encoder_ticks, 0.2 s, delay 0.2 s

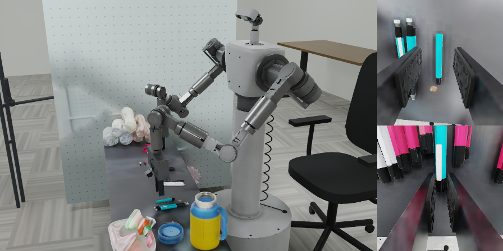R joints 135 -79 -116 -93 33 128 41, 395 -251 12, 0 0 -100, -12 -99 0, 10. L joints -131 -91 125 -80 -25 115 -39, 566 295 59, -4 1 -100, -1 -100 -1, 31. Camera 943 1677 866, -32 -88 -34, -94 34 0
3589,1145,726,992,2421,3504,2517,10,563,1016,3471,1137,1766,3360,1609,31

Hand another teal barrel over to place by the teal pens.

3595,1143,729,991,2423,3515,2518,7,566,1017,3471,1138,1766,3357,1610,32
